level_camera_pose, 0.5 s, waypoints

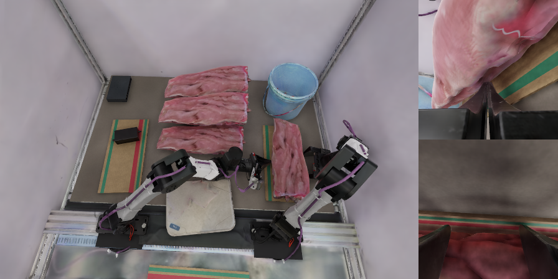R 417 949 367, -32 94 11, -10 8 -99, 91. L 255 918 371, 99 12 -5, -13 85 -50, 0. Camera 968, 0 88 47, 100 0 0
R604737342468594511490508401091 L564729343599512495487585450000

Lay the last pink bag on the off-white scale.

R598725343466593514488511401091 L566716339599509493489587452000
